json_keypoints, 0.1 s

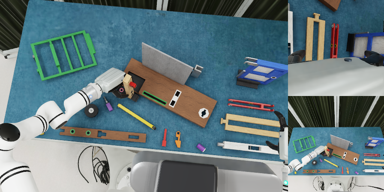R 335 -416 195, 51 30 -81, 84 2 54, 103, tips -7 43 132, -7 162 139, -15 90 84, -33 89 79, -52 94 76. L 435 96 90, -27 -65 -71, 93 -38 -1, 28, tips -7 68 135, -5 119 142, 6 84 87, 23 85 82, 42 91 79. Camera 202 15 1118, 21 2 -98, 10 -99 0
{"right": {"points": [273.7, -451.7, 292.1, 283.0, -416.8, 162.2, 386.6, -414.6, 228.4], "thumb": [-6.7, 43.0, 132.4], "index": [-7.5, 161.8, 138.6], "middle": [-14.6, 89.6, 84.1], "ring": [-32.6, 89.0, 79.3], "little": [-51.7, 94.3, 76.4]}, "left": {"points": [467.6, 174.3, 174.8, 457.1, 87.2, 89.5, 412.9, 105.2, 89.9], "thumb": [-7.0, 67.9, 135.0], "index": [-5.1, 118.6, 141.9], "middle": [5.5, 83.8, 86.6], "ring": [23.4, 85.1, 81.9], "little": [41.8, 91.1, 78.9]}}

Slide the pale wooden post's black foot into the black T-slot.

{"right": {"points": [273.7, -451.7, 292.1, 283.2, -416.8, 162.4, 386.4, -414.6, 228.2]}, "left": {"points": [471.1, 173.6, 175.4, 447.9, 91.5, 90.4, 429.3, 99.0, 90.6], "thumb": [-7.0, 67.7, 135.1], "index": [-5.1, 118.5, 141.9]}}
